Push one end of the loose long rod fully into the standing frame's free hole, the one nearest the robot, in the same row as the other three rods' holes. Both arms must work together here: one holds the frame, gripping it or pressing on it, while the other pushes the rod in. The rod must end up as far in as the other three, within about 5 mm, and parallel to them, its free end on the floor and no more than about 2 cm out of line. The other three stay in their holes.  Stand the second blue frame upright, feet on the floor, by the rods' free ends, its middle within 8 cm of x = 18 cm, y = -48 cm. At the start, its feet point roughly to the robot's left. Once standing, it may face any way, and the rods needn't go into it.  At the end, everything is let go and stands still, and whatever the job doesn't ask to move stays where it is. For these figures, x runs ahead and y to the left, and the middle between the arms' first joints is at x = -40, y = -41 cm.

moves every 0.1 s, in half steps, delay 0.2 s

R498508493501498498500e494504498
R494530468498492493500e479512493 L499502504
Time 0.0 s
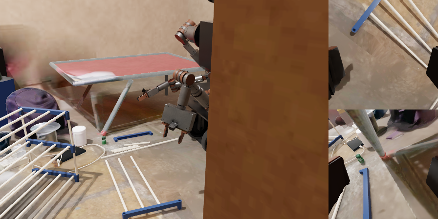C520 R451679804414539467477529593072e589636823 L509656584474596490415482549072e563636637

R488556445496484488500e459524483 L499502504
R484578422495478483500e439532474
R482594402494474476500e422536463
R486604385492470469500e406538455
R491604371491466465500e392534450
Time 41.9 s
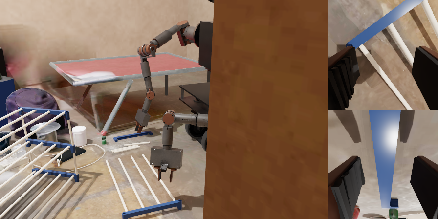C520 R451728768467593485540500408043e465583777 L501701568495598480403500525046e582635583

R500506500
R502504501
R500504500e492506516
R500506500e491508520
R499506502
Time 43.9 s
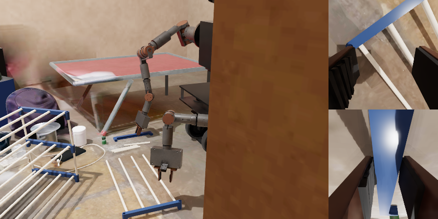C520 R451733768466593485540500408021e463587782 L501701568495598480403500525046e582635583

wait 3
R503484499 L491492520505506504500
R505466498 L481484540508510507500
R507436488500502500490 L466472575515518512500
R511416481500504500490 L452464604522528516500
R503420450498514495490 L449460611524530517500
R499434425495524490490e508426467 L449458611524528517500e485512537
R496444401493530489490e521440459 L448458613524528517500e481512542
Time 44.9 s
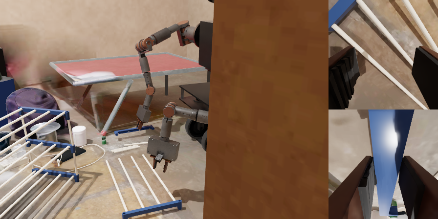C520 R454719766468594487535499406021e462575779 L493694585483598494409487540046e581636586

R494454387492540487490 L450458616525528518500
R492458387490542486490 L452460615525528520500
R492460393491542484490 L454462615523530519500
R495464407493542483490e476510536 L456462616524530517500
R496466416492544482490e479522535 L457462618524528517500e470502549
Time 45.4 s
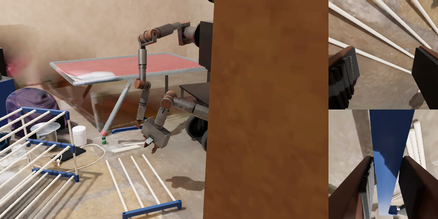C520 R454706738477597491501491400021e467562769 L479683616469592524428461557046e576638594

R498470429490546481490 L461464620524528517500e470502555
R496474439492546482490 L460464622525530518500
R496476447492546482490 L461464620525530518500
R495476454492546480490 L463464621524528517500
R496478458492546480490 L468468607520526516500
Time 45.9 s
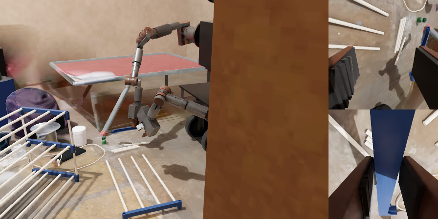C520 R453696718490599491457487411021e463566775 L468673649466577554455436563046e567637605

R496478458490546481490 L472472594519524513500
R496476458492546482490 L481480563514516509500e473488533
R496476458492546480490 L489488536509508505500e485494524
R497480463493540485490e500522506 L494496517
R496484469494536487490 L499500504
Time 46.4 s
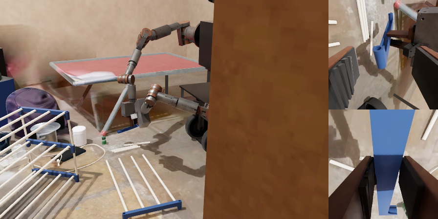C520 R451690706503599485420493440021e463570776 L461667673470562572476422558046e559634613

R497490478495524490490
R498494487498514493490
R500496494499506497490
hold
hold
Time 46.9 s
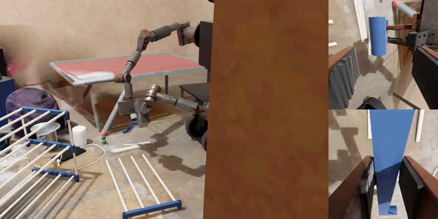C520 R450687700509598480408500462021e463574777 L460667674471562573477421557046e558634614

hold
hold
L497518503505504498489
L494536506510508495489
L489538524508506496500
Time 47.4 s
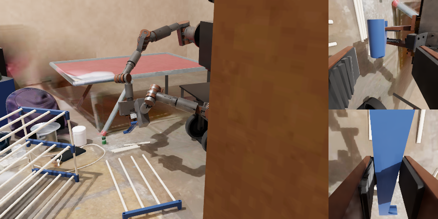C520 R451687700509597479408500462021e463574777 L460667674471561574477421557043e557633614

L484536543
L489524536
L494514523
L496508511500500500464
L501502504500500500464
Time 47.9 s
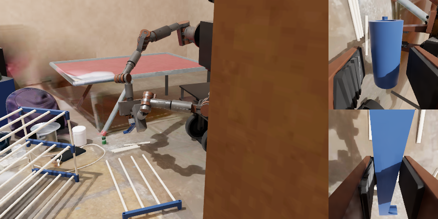C520 R451687700509597479408500462021e463574777 L458675681475558578478419554036e553630618

L500500500500500500480e502500490
L500500500500500500480e500500489
L503500499498500499480
hold
hold
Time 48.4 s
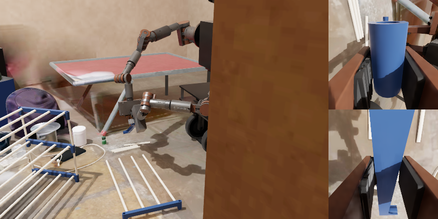C520 R451687700509597479408500462021e463574777 L457677682475559577477419554021e552630618

hold
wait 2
R500500500500500500528
R500500500500500500528
R500500500500500500516
hold
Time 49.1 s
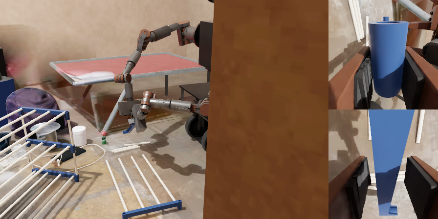C520 R451687700509597479407500462040e463574777 L457676682475559577478419555021e552630618

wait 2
R501500498 L500500500503492491490
R501500496499502497500 L500500500507484479490
R502498494 L500502500514472462490
R503498492501504498500 L499500502516460449490
R503498491 L499498502518458445490
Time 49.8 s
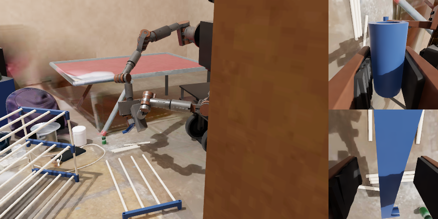C520 R451686699509597479407501463048e464574777 L456676682474558577463420548021e552630618

R504498489499502497500 L499498502520458445490e501500504
R503496491499504497500 L498498499518456445490e501500503
R503498492499504497500 L501502498518458445490
R502498494 L499500502520458445490
L499498502518458445490
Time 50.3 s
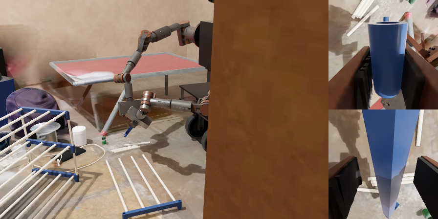C520 R451686697510597478406502465048e464575776 L456676683474559577417446513021e553630621

L500500500516464450490
L499500502516468457490e499498497
L500500500511478470490e501500485
L501500498504488484490
L500500500501494492490
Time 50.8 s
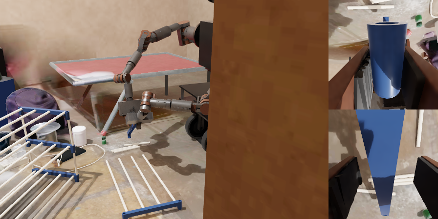C520 R451685697511597478406503466048e465575775 L457676684475558577404497471021e553631625

hold
hold
hold
hold
R504506495506502502480
R505512491512506507480
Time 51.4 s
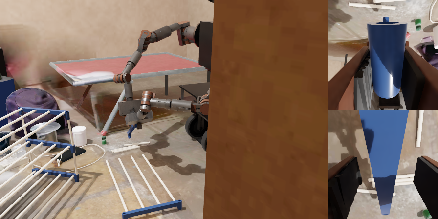C520 R451685697511597478406503466048e465575775 L457676683475559577406503467021e553631624

R507508492507504505465
R503502497501500503470
R500502500500504500479
R500500500501504498480
R500500500501504498480
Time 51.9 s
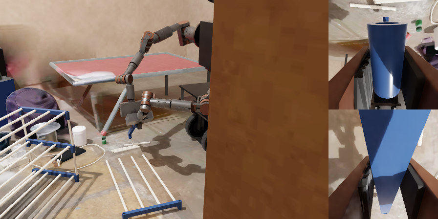C520 R453687695508598483406501466021e468576771 L457677683475559577406504467021e553631624

hold
hold
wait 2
L500500500499500502520
L500500500499500502520
L500500500501498498510
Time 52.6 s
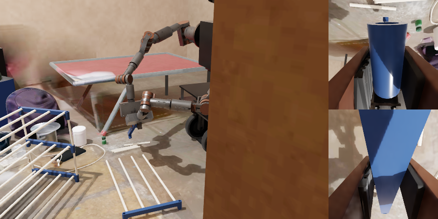C520 R453687695508598483405502468021e469576771 L457676683475559577406503467025e553631624

hold
hold
hold
R499502504 L505488485
R500504506 L511478470
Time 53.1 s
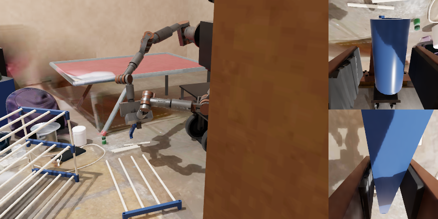C520 R453687695508598482405502469021e469576771 L456676683474559576406502467040e553631624

R498510510501496503490 L517464442
R497516514502490505490 L523452419e519508441
R502522513507474511490 L521460406e519504435
R504526512508462518490 L522472399
R510528508508456520490 L520474397
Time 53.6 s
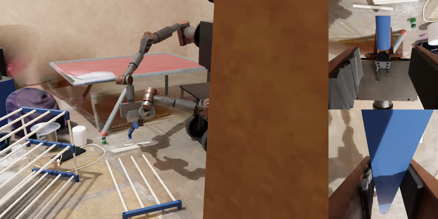C520 R452690698506599485408499462021e469577771 L461666669474559577406502467040e556632615

R510530508510454520490 L520474397
R509530510510454520490 L519478407
R510528508510454519490 L515482418e505492468
R508528507510456519490e514516490 L510488442e502494484
R510530508510454520490e513516494 L503490467
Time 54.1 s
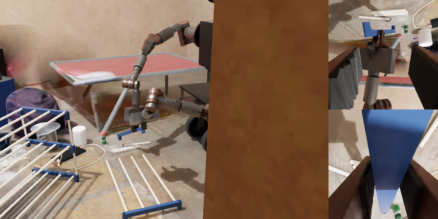C520 R453697700493599492429489430020e472578767 L466661646475559577406503466040e560631601

R512530509510454520490 L501496485
R509528510510454520490 L501500496
R508528507510454520490
R508530507510454520490
R510530508510454520490
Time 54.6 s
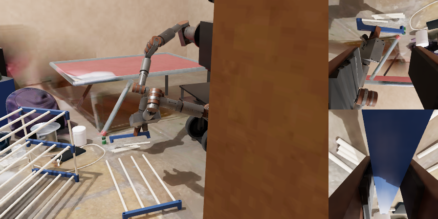C520 R455705703474596493474486404020e477581763 L468659637474559577406503466040e561631599

R509528510511454521490e511524500
R510530508511454521490e509528505
R512532507508456518490
R507540509508466513490
R506548506505478510490
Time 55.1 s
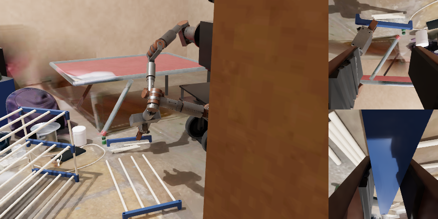C520 R457712705460591488515494401020e481585761 L468659637474559577406503466040e561631598

R505550504502490505490e517560519
R506552502e516566525
R505540504
R501522504
R501510503
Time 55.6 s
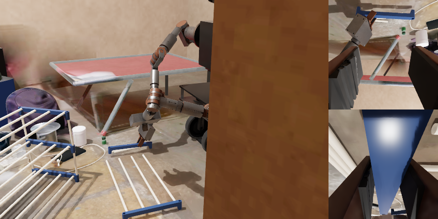C520 R459725706455588483534500406021e486598763 L468659637474559577406503466040e561631598

hold
hold
hold
R500502500
R498504499
R500504500
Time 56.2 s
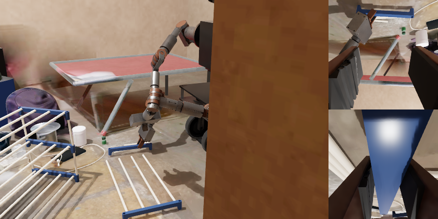C520 R458727706455588484534500406021e487601764 L468659637474559577406503466040e561631598

R502504501
R502504501
R501504498e497516514
R501506498e498518516
R502508501
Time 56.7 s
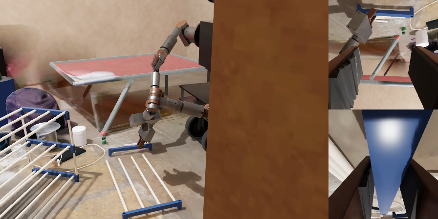C520 R459728705455588483534500406021e488602764 L468659637474559577406503466040e561631598

R501506503
R501504503
R500500500
hold
hold
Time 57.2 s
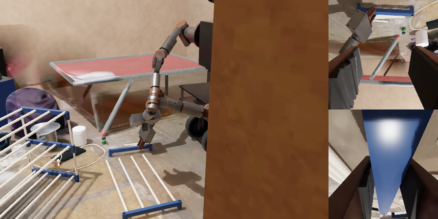C520 R459729705455588483534500406021e488604766 L468659637474559577406503466040e561631598

hold
R499500502500500500520
R499502502500500500520
R498500499500500500511
hold
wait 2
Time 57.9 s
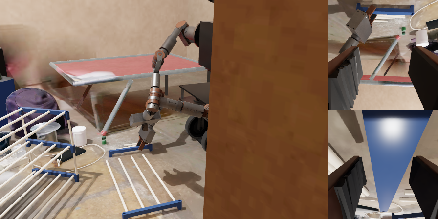C520 R459729705455588483534500406040e488603766 L468659637474559577406503466040e561631598

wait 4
R506488502
R513478505
R520454509
R527436514
R520420522e443434516
R516412531e439434527
R512418532
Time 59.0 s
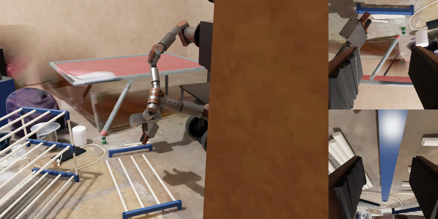C520 R465719709456588484534500406040e481593766 L468659637474559577406503466040e561631598

R510426531
R505448521
R503468510e480488520
R501486504e487504519
hold
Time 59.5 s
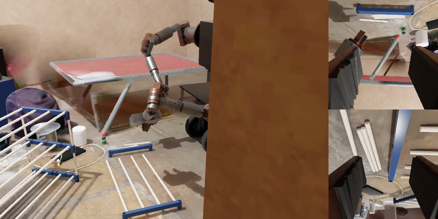C520 R468700717455588483535500406040e470578770 L468659637474559577406503466040e561631598

hold
hold
hold
hold
hold
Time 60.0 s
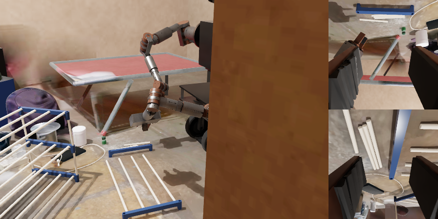C520 R468699717455588483534500406040e468579772 L468659637474559577406503466040e561631598

hold
hold
hold
hold
hold
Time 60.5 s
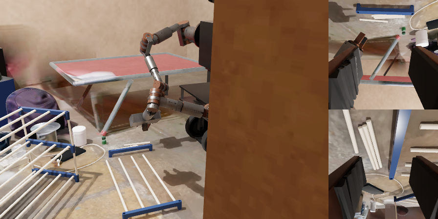C520 R468699717455588483534500406040e468579772 L468659637474559577406503466040e561631598

hold
hold
hold
hold
hold
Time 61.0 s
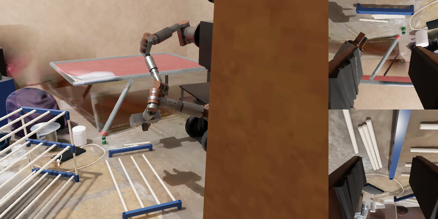C520 R468699717455588483534500406040e468579772 L468659637474559577406503466040e561631598

done
